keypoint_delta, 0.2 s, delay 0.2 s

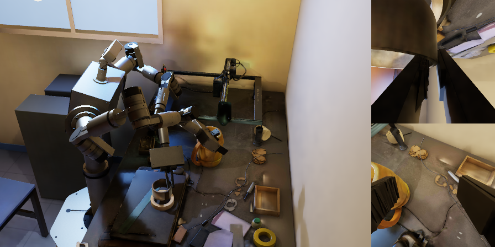R 151 1029 1329, 61 72 34, 41 8 -91, 72. L -64 1122 1177, 15 60 -79, 98 0 18, 9. Camera 1265, 0 56 83, 100 0 0

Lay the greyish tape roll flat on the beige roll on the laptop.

R500500500 L501524494493503502505503504
